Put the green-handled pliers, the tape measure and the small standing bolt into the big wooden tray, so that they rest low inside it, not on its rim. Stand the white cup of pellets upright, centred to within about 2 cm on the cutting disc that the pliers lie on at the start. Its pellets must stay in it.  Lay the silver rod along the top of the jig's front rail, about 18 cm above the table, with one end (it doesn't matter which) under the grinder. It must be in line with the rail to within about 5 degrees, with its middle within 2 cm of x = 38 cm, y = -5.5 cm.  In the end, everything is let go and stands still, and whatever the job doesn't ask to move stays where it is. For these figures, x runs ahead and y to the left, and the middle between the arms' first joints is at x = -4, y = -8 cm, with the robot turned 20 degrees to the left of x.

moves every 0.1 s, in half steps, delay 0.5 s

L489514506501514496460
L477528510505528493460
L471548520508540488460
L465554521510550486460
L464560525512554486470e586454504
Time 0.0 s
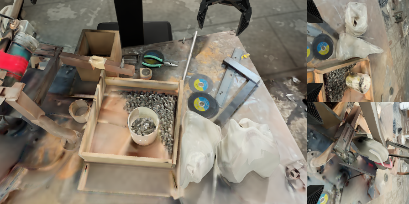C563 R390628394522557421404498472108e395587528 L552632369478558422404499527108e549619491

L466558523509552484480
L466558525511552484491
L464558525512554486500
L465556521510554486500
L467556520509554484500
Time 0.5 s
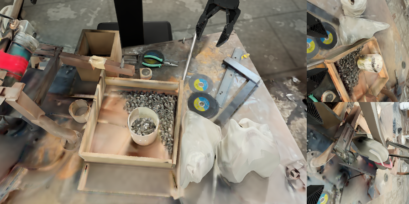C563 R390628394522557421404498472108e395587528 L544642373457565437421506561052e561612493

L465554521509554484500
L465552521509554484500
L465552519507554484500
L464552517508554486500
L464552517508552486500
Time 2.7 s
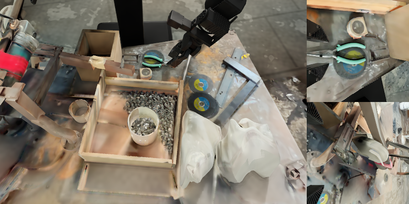C563 R390628394522557421404498472108e395587528 L518682387451587510521501598044e580605459

L500500500500500500484
L500500500500500500484
L498500500500500500484
L500488500
L500476500
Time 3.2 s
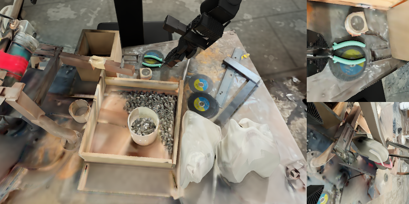C563 R390628394522557421404498472108e395587528 L516685388451587510520500598018e578607459

L500460498
L500448498
L500448498
L500456498
L500476498
L500490500
L502498500
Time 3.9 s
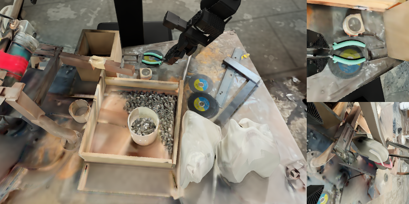C563 R390628394522557421404498472108e395587528 L516678388451587510520500598018e580606459

hold
hold
L495486487
L489474474
L479462441498492500490
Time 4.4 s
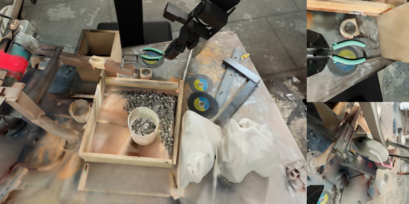C563 R390628394522557421404498472108e395587528 L516673388451587510520500598018e581605459

L470458416498488500490
L463462397498484502490
L457470390498482502490
L449482389498482500490
L441490393498482500490
L432510405500490500490e435498414
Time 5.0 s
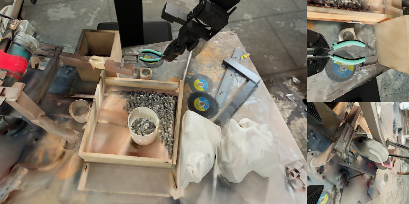C563 R390628394522557421404498472108e395587528 L513667378451587508516500599018e576607451

L425524412500496500490e430492417
L429538436
L435546455
L453550476
L467548486
